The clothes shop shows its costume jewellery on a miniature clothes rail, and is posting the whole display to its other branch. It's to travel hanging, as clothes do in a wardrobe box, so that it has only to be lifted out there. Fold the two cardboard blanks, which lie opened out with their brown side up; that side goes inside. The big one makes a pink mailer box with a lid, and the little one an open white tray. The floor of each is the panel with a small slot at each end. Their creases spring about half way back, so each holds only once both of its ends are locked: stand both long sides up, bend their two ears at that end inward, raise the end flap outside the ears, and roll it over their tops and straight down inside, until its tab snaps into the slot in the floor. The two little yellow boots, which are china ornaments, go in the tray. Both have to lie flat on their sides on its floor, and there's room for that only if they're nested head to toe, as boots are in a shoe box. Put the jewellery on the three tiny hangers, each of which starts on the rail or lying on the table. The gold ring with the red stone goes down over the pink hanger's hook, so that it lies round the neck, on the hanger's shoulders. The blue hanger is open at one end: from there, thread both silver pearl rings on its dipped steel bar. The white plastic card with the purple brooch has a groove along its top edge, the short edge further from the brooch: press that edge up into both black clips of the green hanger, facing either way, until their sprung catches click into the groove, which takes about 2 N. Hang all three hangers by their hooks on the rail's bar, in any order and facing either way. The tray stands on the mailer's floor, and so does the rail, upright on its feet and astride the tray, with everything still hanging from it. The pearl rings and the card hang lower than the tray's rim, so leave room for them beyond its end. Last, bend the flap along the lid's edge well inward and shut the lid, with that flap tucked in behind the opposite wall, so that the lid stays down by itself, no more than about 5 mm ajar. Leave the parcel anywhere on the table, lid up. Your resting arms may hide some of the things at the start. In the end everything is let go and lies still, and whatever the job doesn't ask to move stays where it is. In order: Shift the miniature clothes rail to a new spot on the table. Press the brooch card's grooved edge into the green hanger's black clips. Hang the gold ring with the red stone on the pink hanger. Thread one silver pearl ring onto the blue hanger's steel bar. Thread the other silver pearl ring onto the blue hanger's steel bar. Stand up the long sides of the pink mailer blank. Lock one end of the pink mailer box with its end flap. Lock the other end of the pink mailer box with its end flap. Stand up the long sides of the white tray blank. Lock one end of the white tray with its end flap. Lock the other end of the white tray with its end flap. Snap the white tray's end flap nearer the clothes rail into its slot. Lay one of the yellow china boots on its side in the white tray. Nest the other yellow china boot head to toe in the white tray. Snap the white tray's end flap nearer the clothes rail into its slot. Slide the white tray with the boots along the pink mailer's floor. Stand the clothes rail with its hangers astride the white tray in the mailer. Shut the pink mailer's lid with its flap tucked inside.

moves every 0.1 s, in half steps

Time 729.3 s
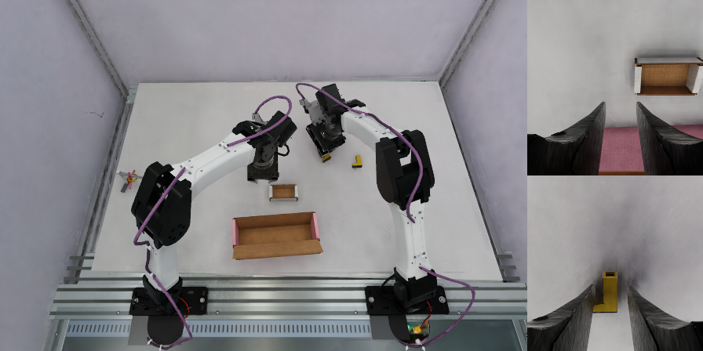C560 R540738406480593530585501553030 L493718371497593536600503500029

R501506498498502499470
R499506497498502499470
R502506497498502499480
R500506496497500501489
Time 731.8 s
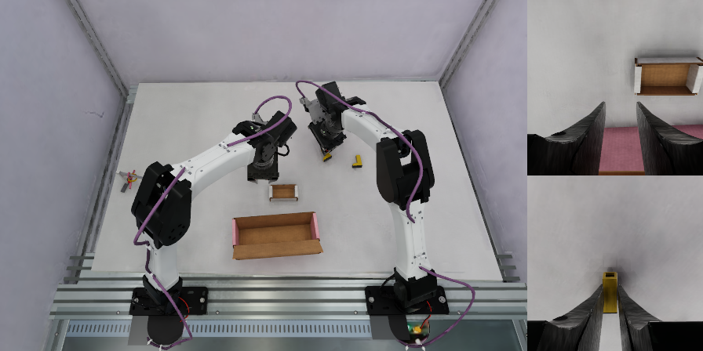C560 R540736405481594529585501552012 L493718371497593536600503500029

R500460500
R500464500
R498464503
R497462505
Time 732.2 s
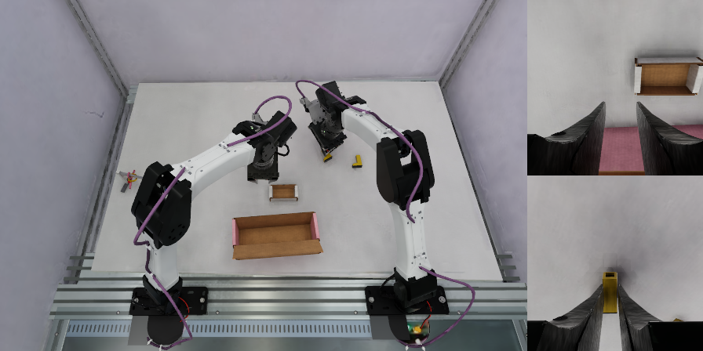C560 R541736405482594528585501552012 L493718371497593536600503500029

R499464506
R498470503
R499478502
R499480502
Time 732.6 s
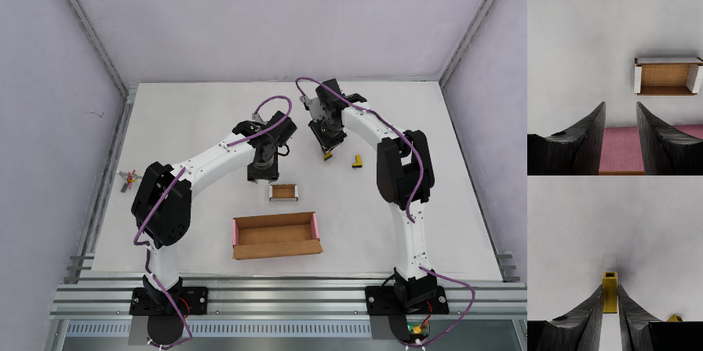C560 R541734405482594528585501552012 L493718371497593536600503500029

R498480503
R497484505
R498488503
R498498503
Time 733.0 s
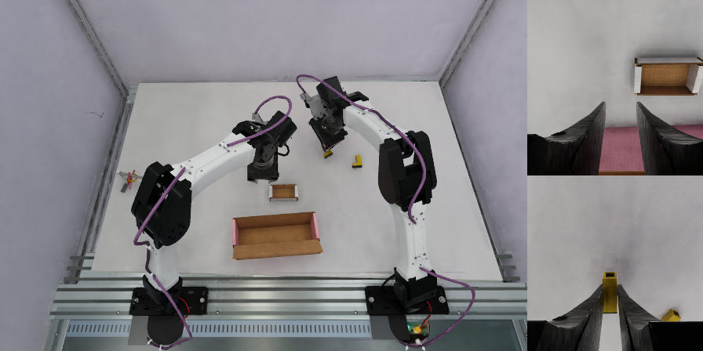C560 R540731405481594530585501552012 L493718371497593536600503500029

R499504502
R499506502
R499506502
R499506502
R499506502
R499506502
R499506502
R499504502
R501504503
R494474494500494500490 L480474495
R486442487498490499490 L458448492497498501500
R459436462499466497490 L406444482495496501500
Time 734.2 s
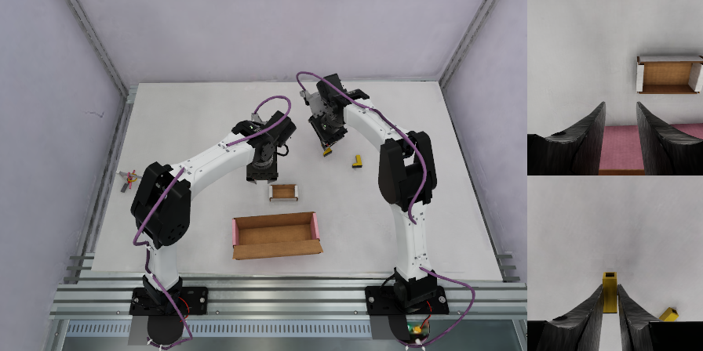C560 R539727406480593531585501553012 L491717370496594535600504501029

R434442431496444495490 L357444475490494501500
R418464399493424492490 L325452463488494500500
R412472386492416490490 L314468445485496503500
R419480385493414492490 L325482430482500503500
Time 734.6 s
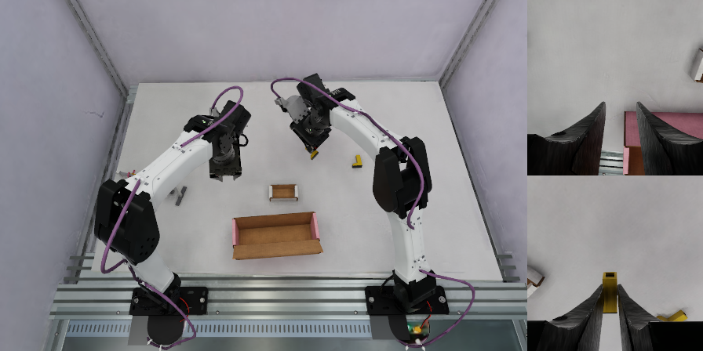C560 R525720396472593524564500577012 L466709368494594533599503510029

R429486384493414492490 L335488422481504501500
R437498382492414493490 L341488412482504499500
R438504380494412494490 L344488406483506497500
R443514388494416494490 L352486397484506495500
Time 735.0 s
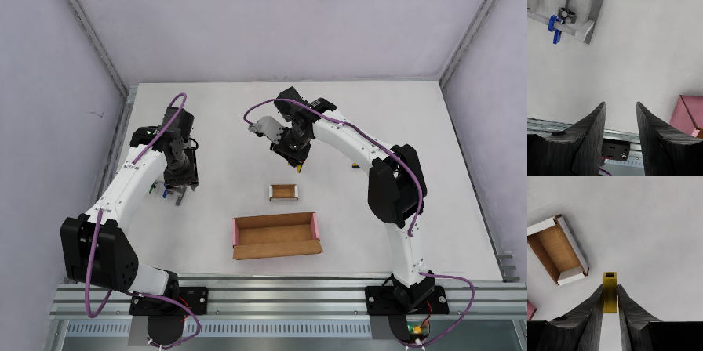C560 R512719382466593511529499596012 L439706357492596528599503516029

R448518395496420495490 L359488392485508494500
R470544425496444495490 L410496417485512494500
R493568449495466497490 L461502445488516493500
R509560473495482497490 L501508470490520494500
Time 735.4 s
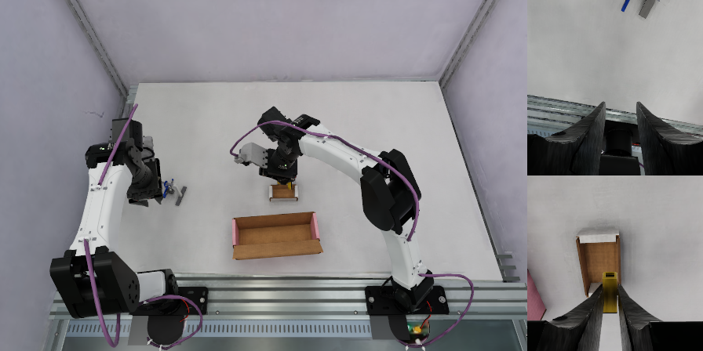C560 R505724371466594501503501600012 L422703348492596525598503520029

R510536492498490499490 L516512481491516492500
R502510501501494503490 L512512484491510495500
R504508498 L509510484491508495500
R507508495 L508510486493506496500
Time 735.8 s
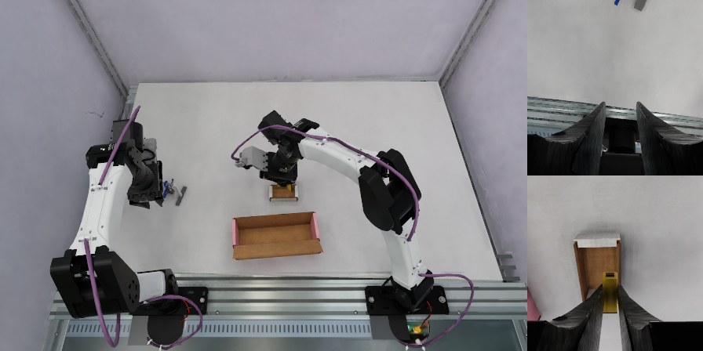C560 R505727371465594501501500600012 L424704346495597523599502514029

R510508492 L505506491495504497500
R511508493 L503504495
R511506493
R509502496
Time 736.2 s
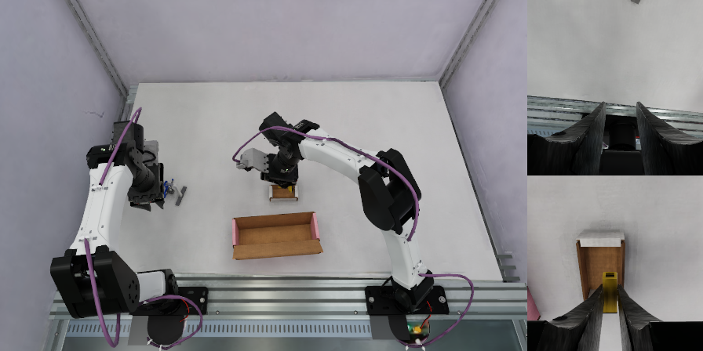C560 R506729370465594499499501600012 L424705345497598521599501512029

R505500499
R501496498
R501494498
R501496498
R500496500
R501496498
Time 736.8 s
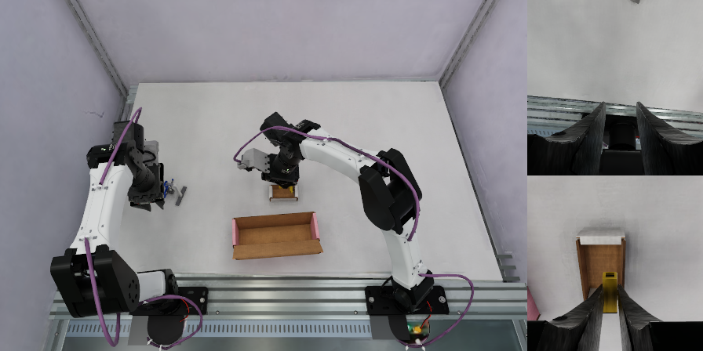C560 R506728370465594499499501600012 L424705345497598521599501512029

hold
hold
hold
hold
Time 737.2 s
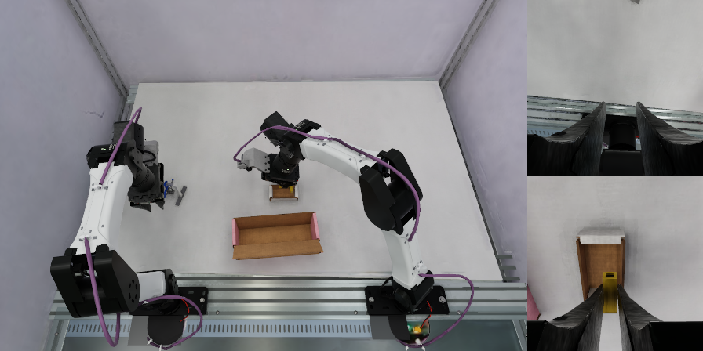C560 R506728370465594499499501600012 L424705345497598521599501512029

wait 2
R498504499
R494510499
R492514498
R491518499
R491524499
R491530499
R490536501
R489538503
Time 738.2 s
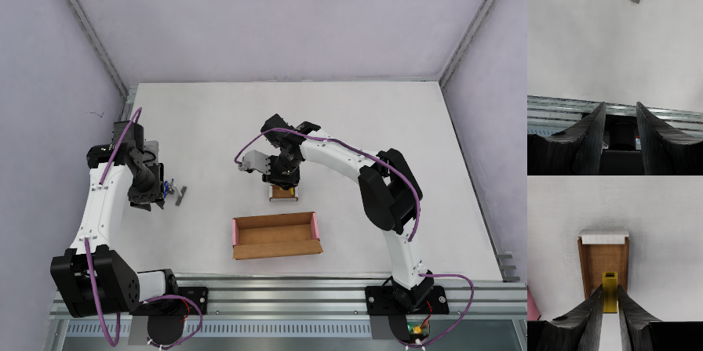C560 R507730369466594498499502600012 L424705345497598521599501512029

R488532505
R488534505
R489538503
R489540503
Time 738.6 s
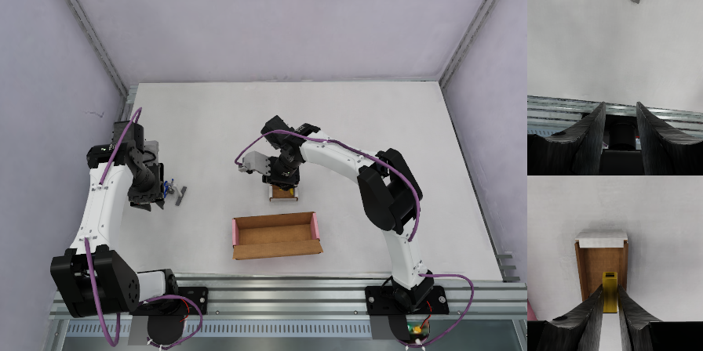C560 R506731370465594499499501600012 L424705345497598521599501512029

R492536502
R494534503
R497532501
R498532499
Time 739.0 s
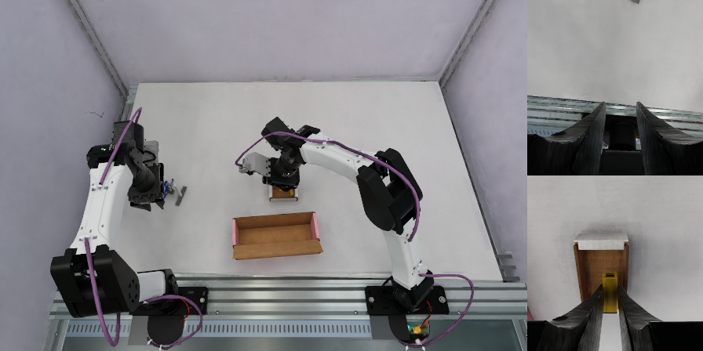C560 R506732369465594499499501600012 L424705345497598521599501512029

R497530501
R495526504
R493522505
R493522505
R494522503
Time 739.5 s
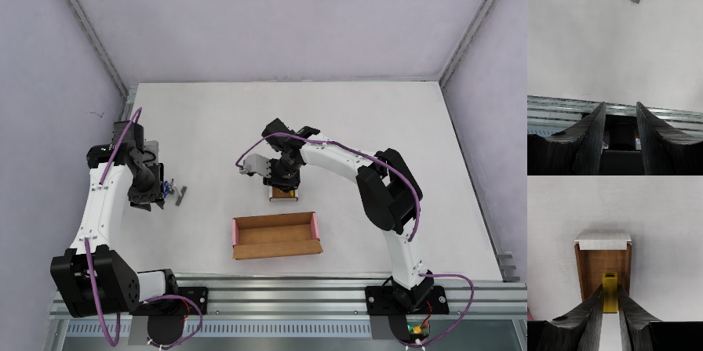C560 R507733369465594499499501600012 L424705345497598521599501512029

R494522503
R495522504
R497522501
R499520497
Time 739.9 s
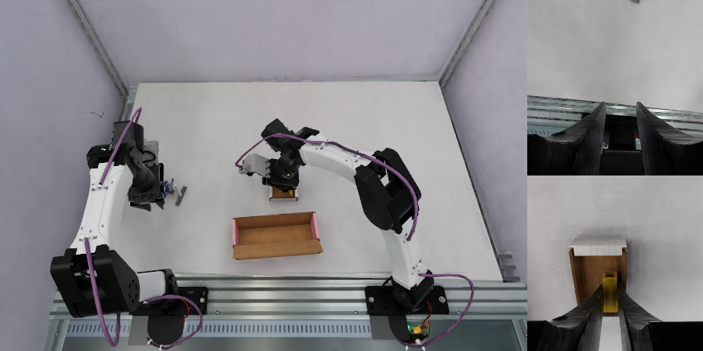C560 R506735370465594499499500600012 L424705345497598521599501512029

R499512497
R499504497
hold
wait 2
R500498500500500500514
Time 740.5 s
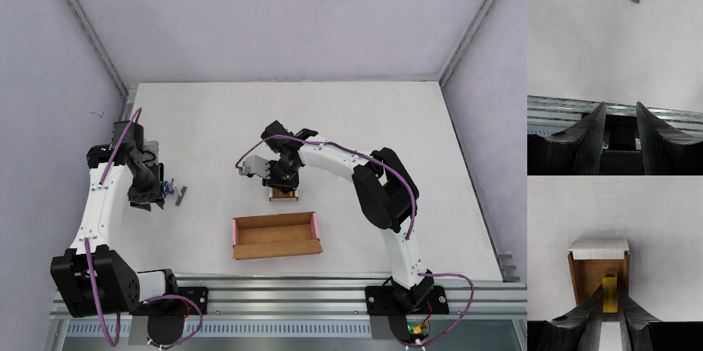C560 R506736370465594499499501600012 L424705345497598521599501512029

R502498501500500500507
R500498500500500500506
hold
hold
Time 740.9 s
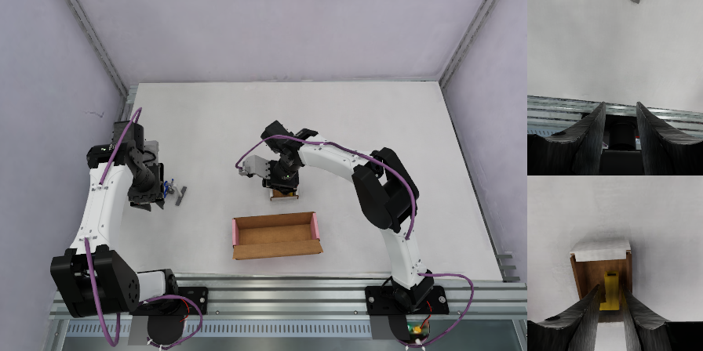C560 R506736370465594498499501600019 L424705345497598521599501512029

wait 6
R500490500
R500482500
R500474500
R500466500
R499450502
R499440502
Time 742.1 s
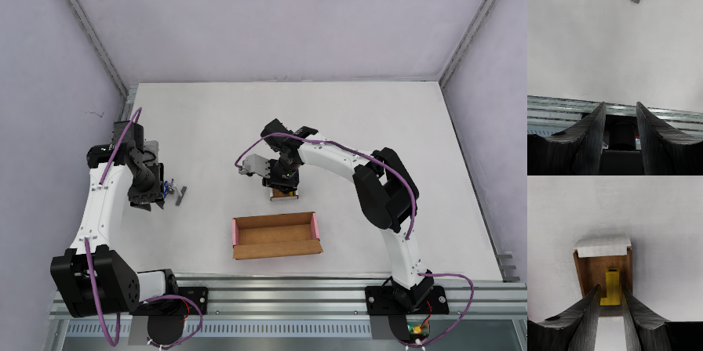C560 R506734370466594498499502600019 L424705345497598521599501512029

R499428502
R500422500
R504436498
R505450496
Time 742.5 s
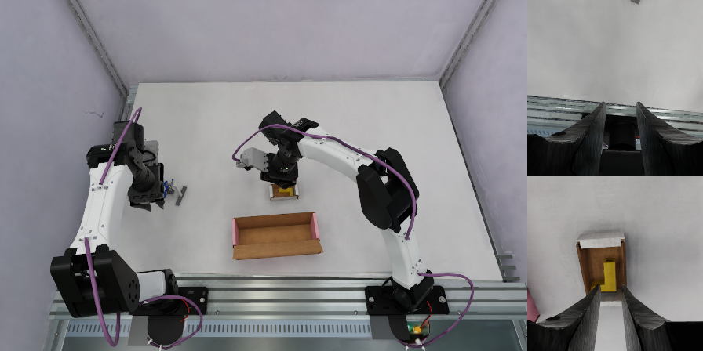C560 R506728370466594497499502600019 L424705345497598521599501512029

R506462494
R502464497
R500464500
R499464502505500503500
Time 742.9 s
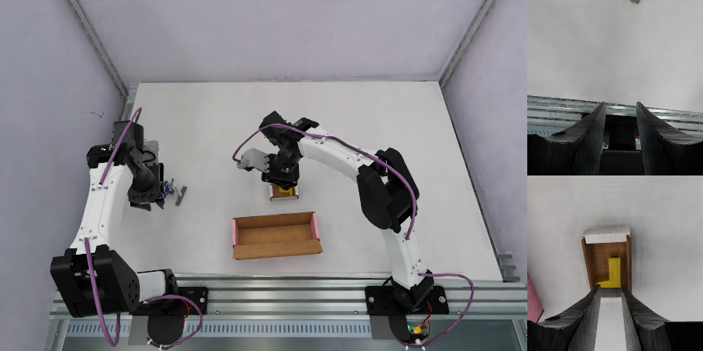C560 R507728369468595496499504600019 L424705345497598521599501512029

R498466503507500504500
R498472503505500503500
R499486502
hold
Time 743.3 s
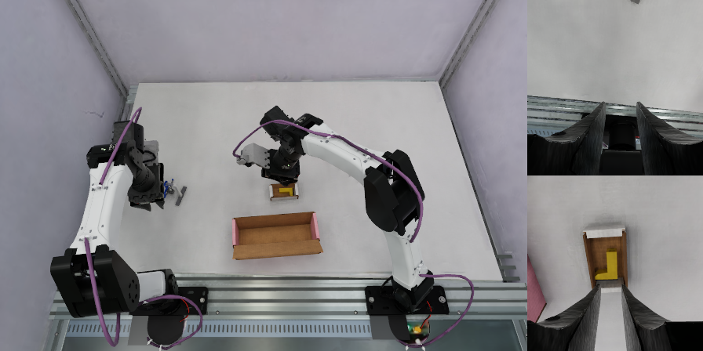C560 R506722370465594499499501600019 L424705345497598521599501512029

R503510499
R503512499
R502512501
R502512501
R502510501
R502510501
R502510501
R502510501
R502510501
R527512513499500497510
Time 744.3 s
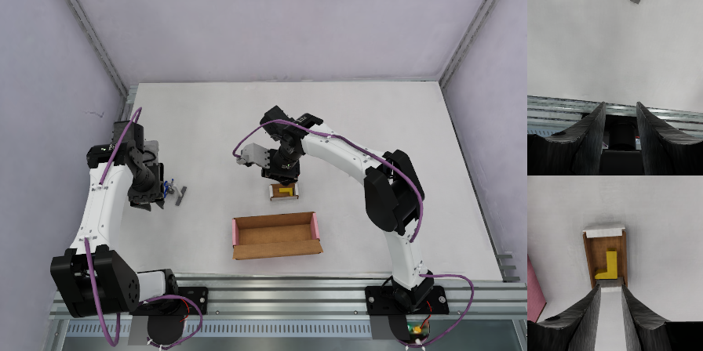C560 R506723370465594499499501600020 L424705345497598521599501512029

R553512529499500497510
R576512540499498497508
R594514546499498497512
R597514540498494499512
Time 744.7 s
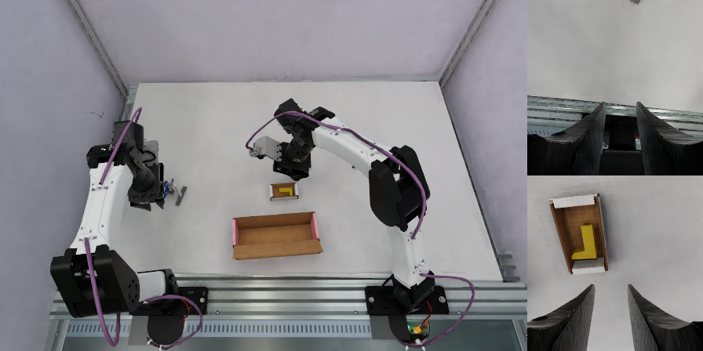C560 R514724376466594501502500600031 L424705345497598521599501512029

R590510532498490499509
R584504526497488501511
R583500525498488503511
R584502523497488505508
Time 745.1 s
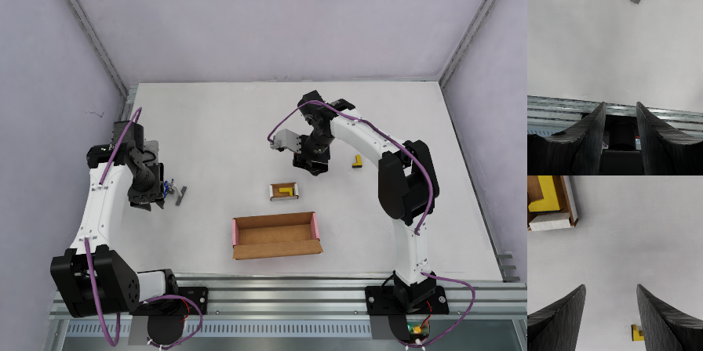C560 R528725383469595501502500600049 L424705345497598521599501512029

R585502522496488507511
R586504520496488507510
R583506516494488506508
R582508513496488507500
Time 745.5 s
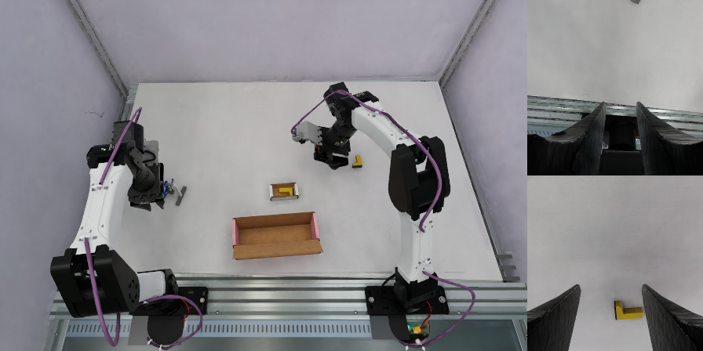C560 R544725390468595502502498600059 L424705345497598521599501512029

R580508514496488507500
R575508514495490509500
R552508507495490509500
R540504507497490510500
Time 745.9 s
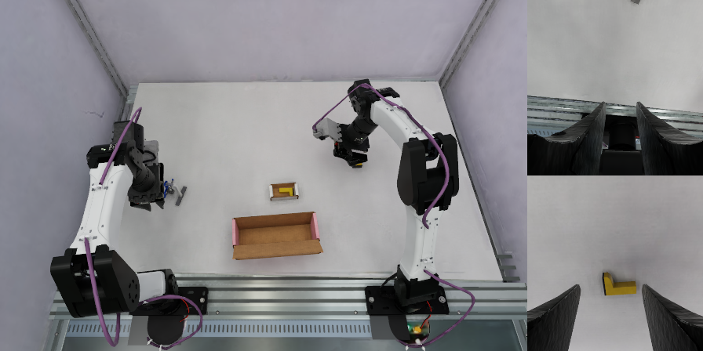C560 R557727393468595501501499600059 L424705345497598521599501512029

R529500505498490508500
R526496506499490509500
R529498505498492508500
R524500502497494510500
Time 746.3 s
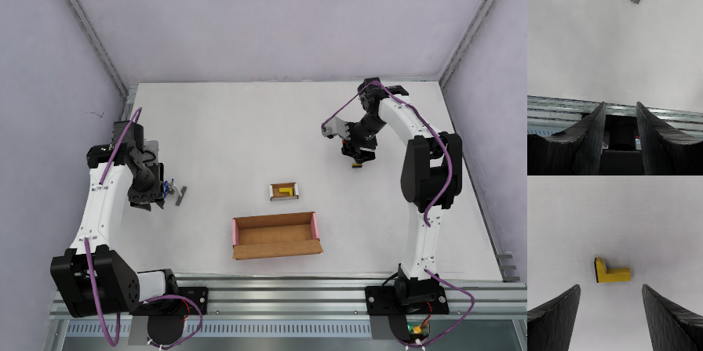C560 R562727395467594501500499600059 L424705345497598521599501512029

R517500498497494510500
R513500498497494510500
R510498499498494508500
R510500499498494508500
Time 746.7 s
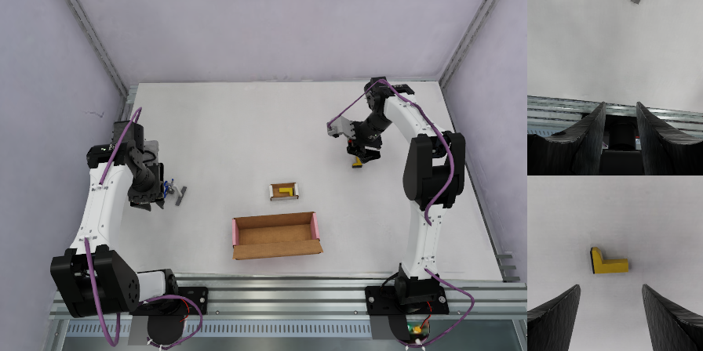C560 R566727396467594501499499600059 L424705345497598521599501512029

R510500499498496508500
R506500497497496510500
R502498497495496509500
R498498496496496507500
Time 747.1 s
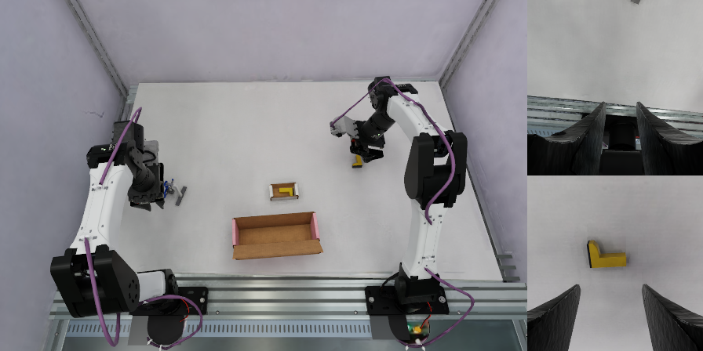C560 R567728397466594501498499600059 L424705345497598521599501512029

R494498494498496508500
R493498492498496508500
R493498492496496507500
R494498490496498507500
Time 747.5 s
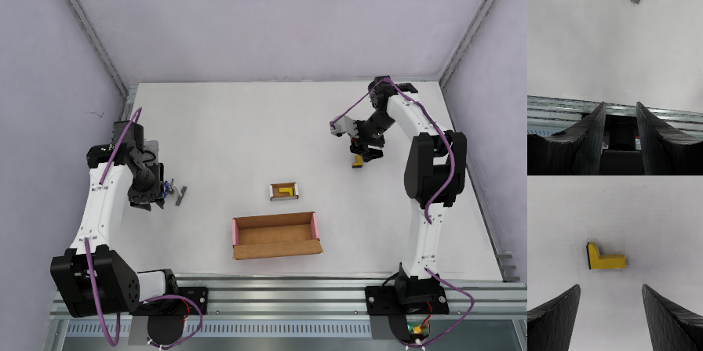C560 R567727396465594500497499600059 L424705345497598521599501512029

R498498492497498505500
hold
hold
hold
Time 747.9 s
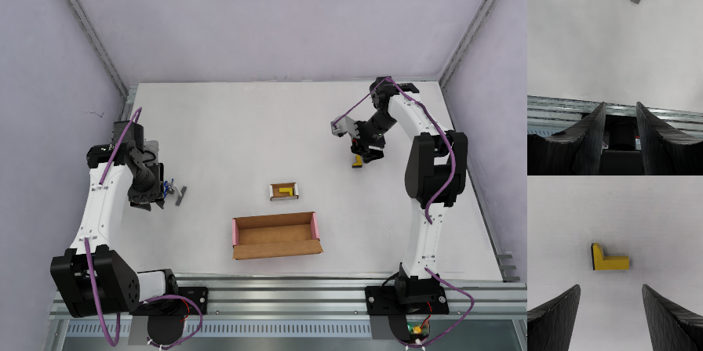C560 R567727396463593499496500600059 L424705345497598521599501512029

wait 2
R497514501
R494528499
R496528500
R494538499500498500500
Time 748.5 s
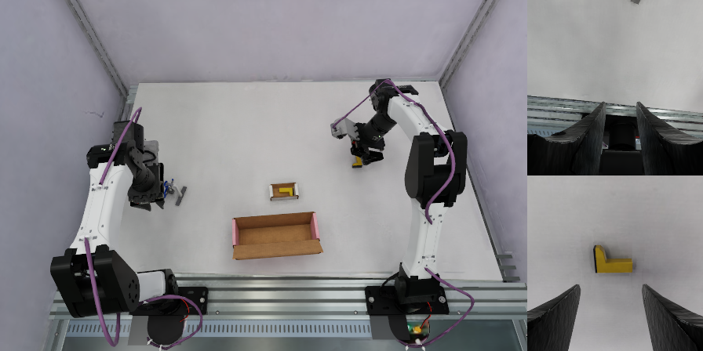C560 R567729395463593498496501600059 L424705345497598521599501512029

R491536504
R489540503
R489536503
R491532504
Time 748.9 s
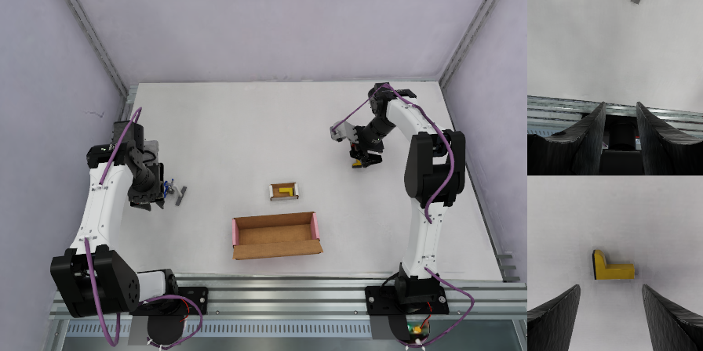C560 R567732395463593498496501600059 L424705345497598521599501512029

R493530505
R491526504
R492530502
R490532501
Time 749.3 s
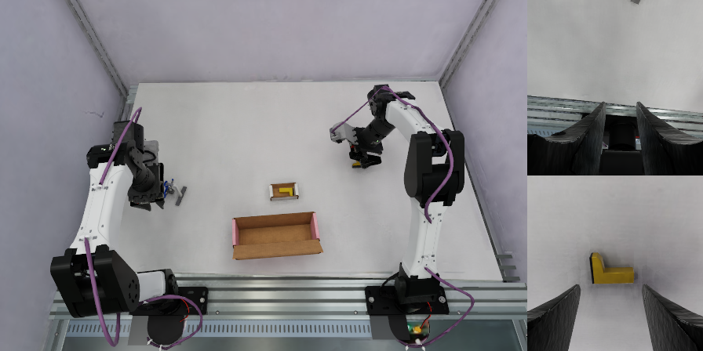C560 R567734395463593498496501600059 L424705345497598521599501512029

R490530501
R490524501
R490518501
R490516501
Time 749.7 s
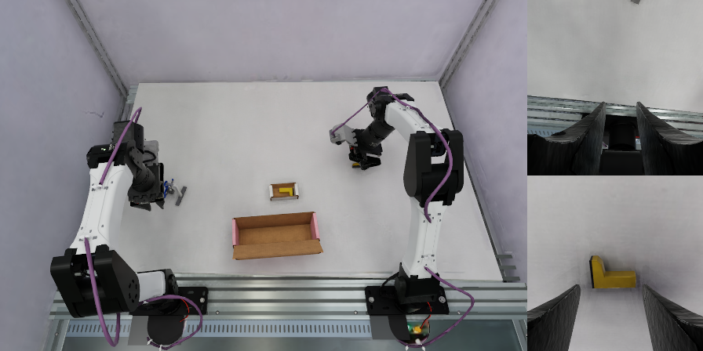C560 R567736395463593498496501600059 L424705345497598521599501512029

R491514499
R491514499
R491512499
R491510499
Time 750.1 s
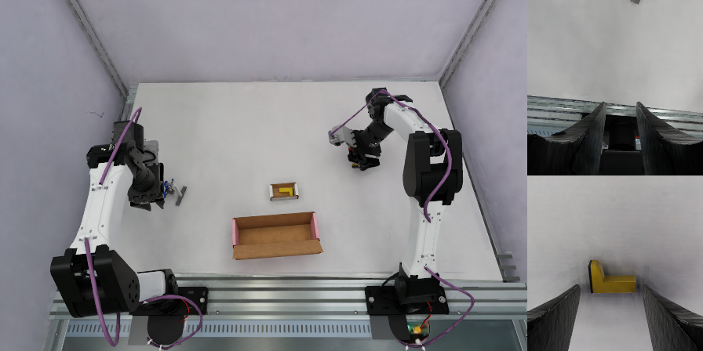C560 R566737395463593498496501600059 L424705345497598521599501512029

R496504500
hold
hold
hold
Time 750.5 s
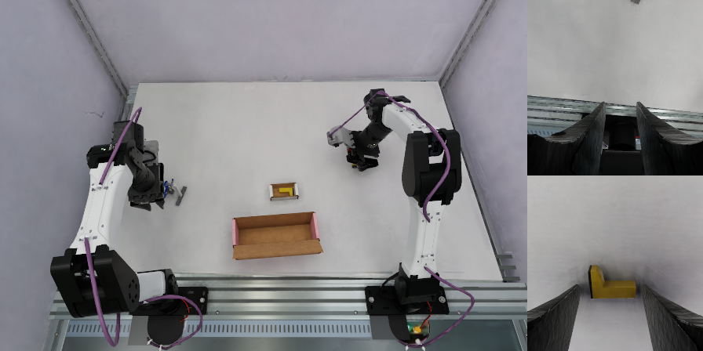C560 R565738395463593498495501600059 L424705345497598521599501512029

R503498499500500500460
R503498499500500500460
R502500501500500500460
R502498501501500498460
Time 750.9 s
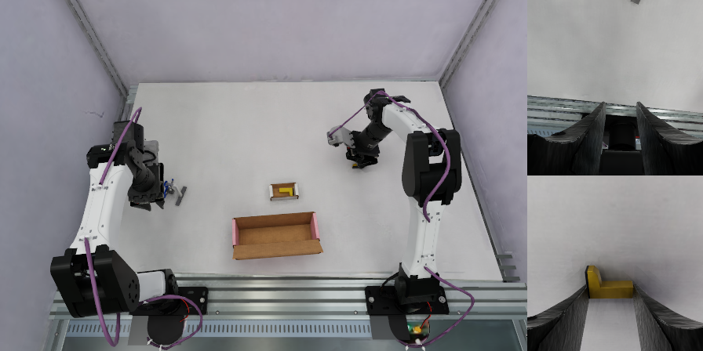C560 R565738395463593498495500600041 L424705345497598521599501512029

R502498501501500498460
R502498501501500498460
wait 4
R502484501
R502470501
R502454501
R502440501
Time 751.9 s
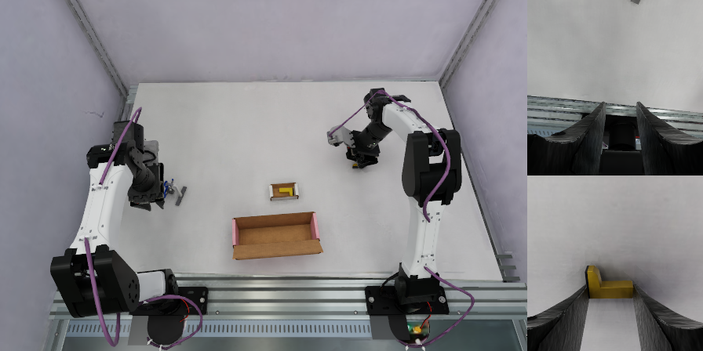C560 R565737395463593497495501600041 L424705345497598521599501512029

R501444503
R502454501
R503464499
R502466501
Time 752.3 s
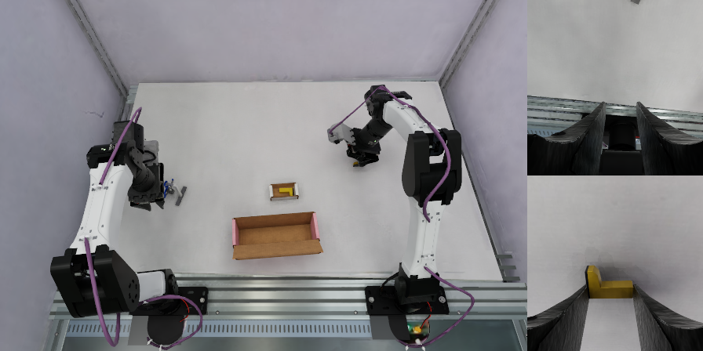C560 R565735395463593496495502600041 L424705345497598521599501512029

R501466503
R501466505
R501468505
R501474505
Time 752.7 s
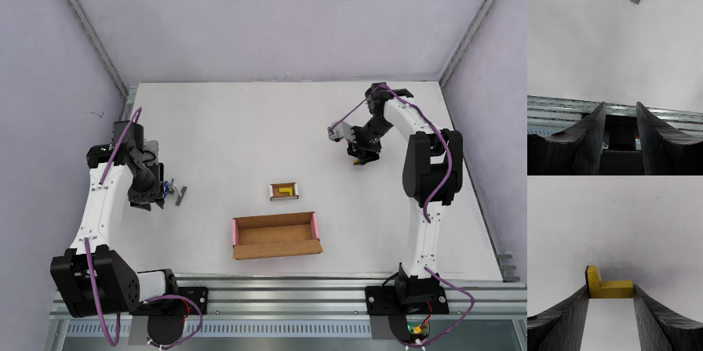C560 R565733395463593497495502600041 L424705345497598521599501512029

R502484501
hold
R501506498
R501508498
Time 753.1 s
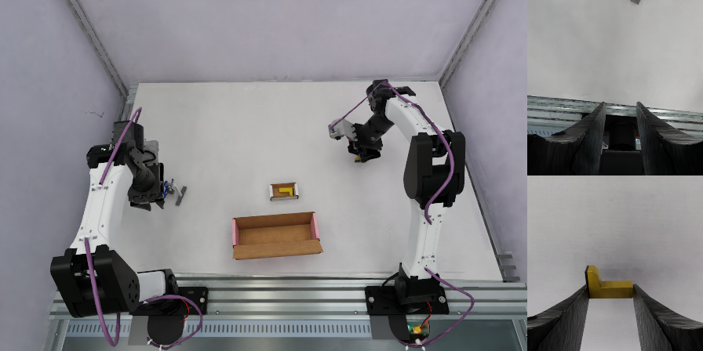C560 R565730396463593499495499600041 L424705345497598521599501512029

R500508500
R500508500
R498506499
R498506499
R500506500
R498506499
R498506499
R493476496498504499490
R485444494497508498490
R454438484492530490490
